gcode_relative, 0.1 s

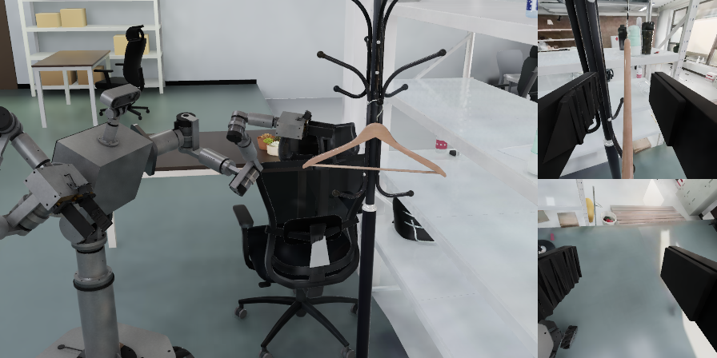R 517 -525 1219, 73 -3 -68, 18 -95 24, 72. L 826 249 1277, 97 22 -11, 22 -97 -3, 44. Base. Camera 1290 -1418 1739, -35 87 -34, 93 37 0

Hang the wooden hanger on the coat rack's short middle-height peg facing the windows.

T2 G91 G1 X-5.1 Y-0.5 Z4.4 A0.0 B0.0 C0.0 S42.2
